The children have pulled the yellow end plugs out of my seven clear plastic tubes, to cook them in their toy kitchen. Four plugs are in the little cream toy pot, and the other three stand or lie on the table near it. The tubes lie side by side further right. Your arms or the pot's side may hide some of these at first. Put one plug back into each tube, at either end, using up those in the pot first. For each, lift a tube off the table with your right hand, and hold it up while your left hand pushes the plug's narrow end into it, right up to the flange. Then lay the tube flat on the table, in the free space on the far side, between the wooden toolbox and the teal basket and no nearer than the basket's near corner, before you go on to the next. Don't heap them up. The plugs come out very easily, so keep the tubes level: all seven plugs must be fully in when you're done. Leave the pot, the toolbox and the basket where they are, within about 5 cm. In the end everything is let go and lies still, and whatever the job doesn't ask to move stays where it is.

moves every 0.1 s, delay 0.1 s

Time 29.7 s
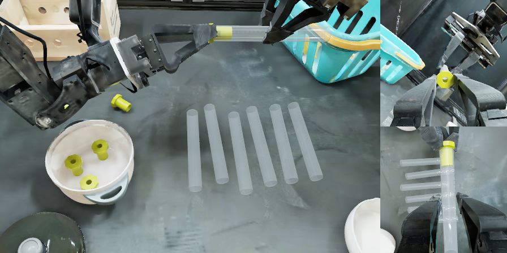C552 R526561336452588500499499600018 L511559336590471533503429430020

R497497498 L504497499
R496497498 L503497498
R496497498 L503497498
R496497498 L503497498
R496497498 L503497498
R496497498 L503497498
R496497498 L503497498
R496497498 L503497498
R496497498 L503497498
R496497498 L503497498
R496497498 L503497498
R496497498 L503497498
R496497498 L502498499
R496497498 L501500500500500500490
R496497498 L501500500500500500521
R496497498 L501500499500500500521
R496497497 L501500500500500500517
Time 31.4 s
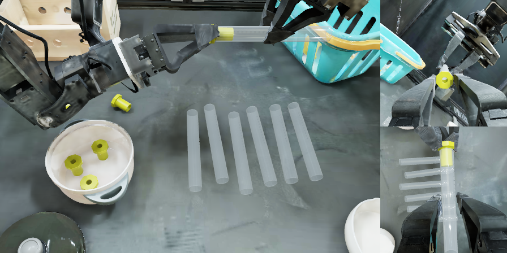C552 R526561336452588501499499600018 L512558336589469533502429430037

R496497495 L500504503
R495496495 L500504503
R496497496 L500504503
L499504503
R501499502 L494503502
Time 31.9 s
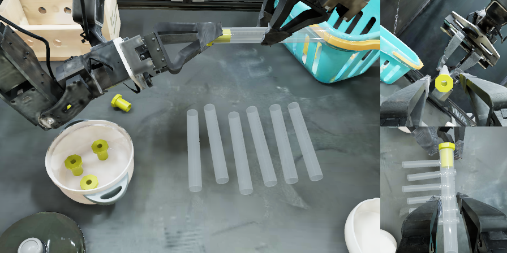C552 R525561335451587500498499600018 L512558336590470533502429430039

R501499502 L489502502
L485502500
L483499499
L482497497
L483495495
